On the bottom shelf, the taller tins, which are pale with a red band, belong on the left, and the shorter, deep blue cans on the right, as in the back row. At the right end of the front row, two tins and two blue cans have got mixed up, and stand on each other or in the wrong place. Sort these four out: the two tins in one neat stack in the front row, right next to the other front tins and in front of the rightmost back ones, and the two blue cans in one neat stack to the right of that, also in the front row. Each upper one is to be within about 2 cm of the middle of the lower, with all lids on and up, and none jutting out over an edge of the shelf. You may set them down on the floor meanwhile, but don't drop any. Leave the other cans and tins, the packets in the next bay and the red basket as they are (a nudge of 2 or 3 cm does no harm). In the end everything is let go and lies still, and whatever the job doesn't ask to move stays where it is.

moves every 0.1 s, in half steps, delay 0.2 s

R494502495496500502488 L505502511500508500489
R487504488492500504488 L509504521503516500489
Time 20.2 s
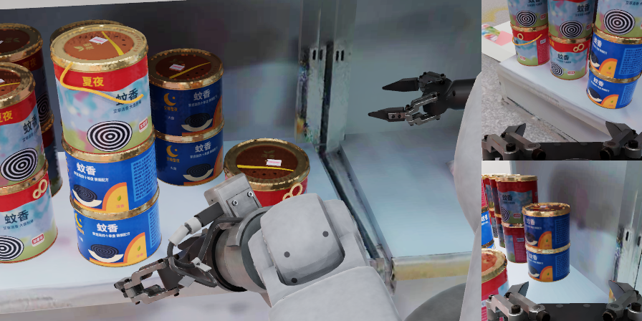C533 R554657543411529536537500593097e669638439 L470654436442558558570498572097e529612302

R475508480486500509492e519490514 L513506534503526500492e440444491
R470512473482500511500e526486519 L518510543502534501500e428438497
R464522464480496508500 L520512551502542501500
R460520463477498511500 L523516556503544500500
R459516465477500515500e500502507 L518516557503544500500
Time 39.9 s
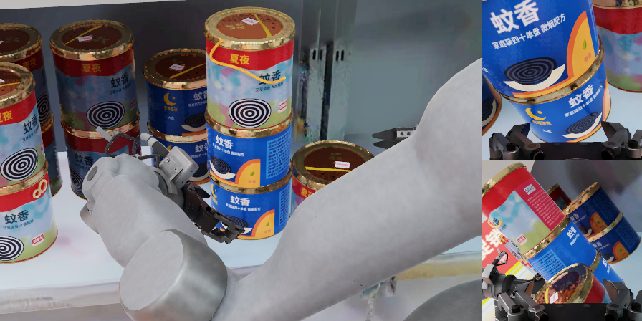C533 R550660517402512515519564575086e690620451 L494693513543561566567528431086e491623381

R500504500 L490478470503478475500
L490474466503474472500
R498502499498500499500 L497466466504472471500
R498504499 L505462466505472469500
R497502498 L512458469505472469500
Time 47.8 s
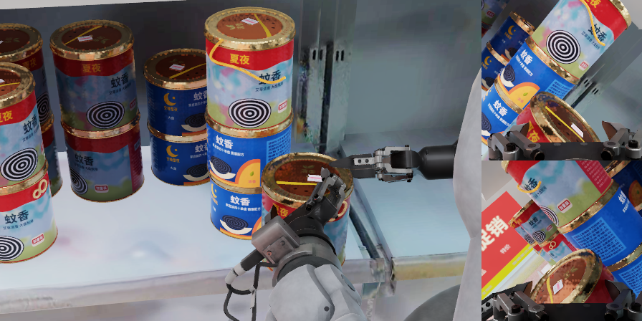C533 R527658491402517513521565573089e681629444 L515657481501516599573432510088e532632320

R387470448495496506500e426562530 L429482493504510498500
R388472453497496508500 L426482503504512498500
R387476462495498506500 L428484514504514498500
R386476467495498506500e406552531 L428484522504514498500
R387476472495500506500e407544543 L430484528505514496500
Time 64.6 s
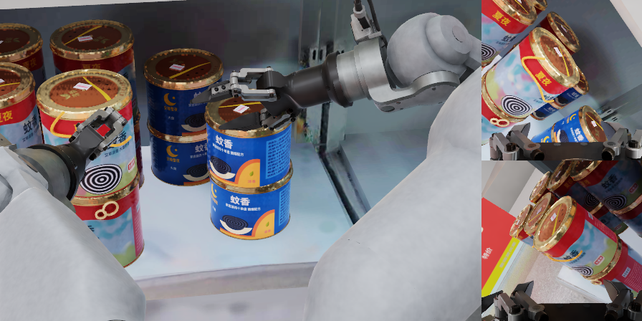C533 R486629483409538515540576551086e631648486 L457629465518538591561423520086e491593319

L504502498
hold
hold
hold
hold
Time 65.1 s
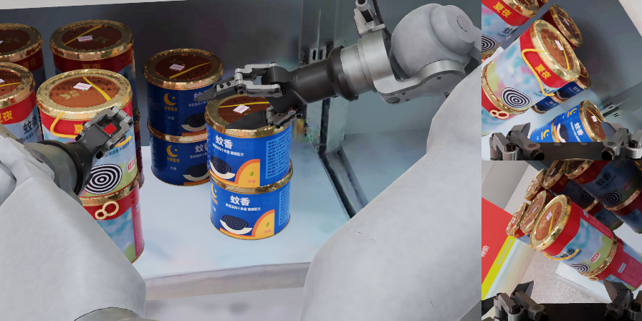C533 R488629483410541515542576549086e631648486 L459630465518540590560423522086e490590318

hold
hold
hold
hold
hold
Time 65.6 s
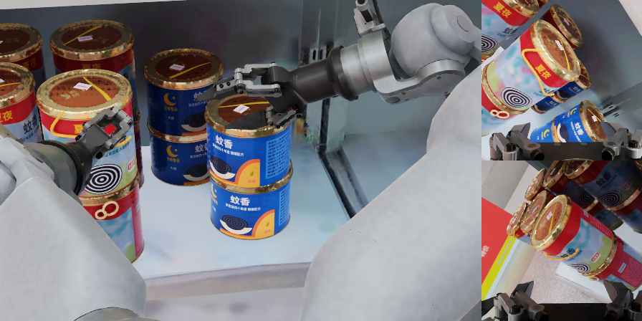C533 R488629483410541515542576549086e631648486 L459630464518540590560423523086e490590318

hold
hold
hold
hold
hold
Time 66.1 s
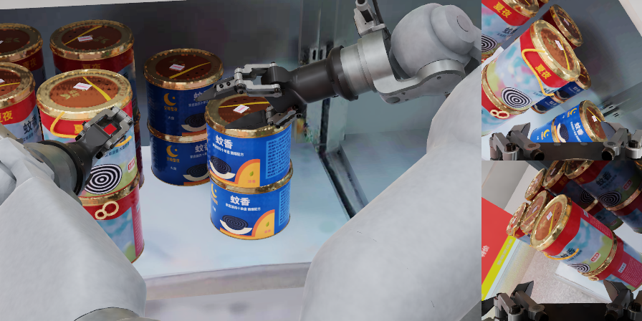C533 R488629483410541515542576549086e631648486 L459630464518540590560423522086e490590318

done
